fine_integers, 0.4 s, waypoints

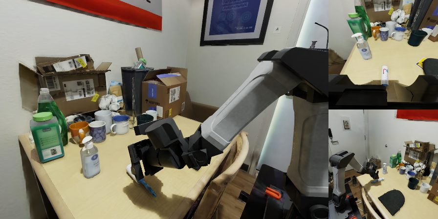R 411 149 79, 88 -6 -47, -8 -100 -2, 64. Camera 107 409 425, 61 -72 -33, -75 -66 5
41119,14927,7914,26725,-1157,16017,6416

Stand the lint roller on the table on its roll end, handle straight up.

39879,14333,5753,26828,-1092,15231,6406
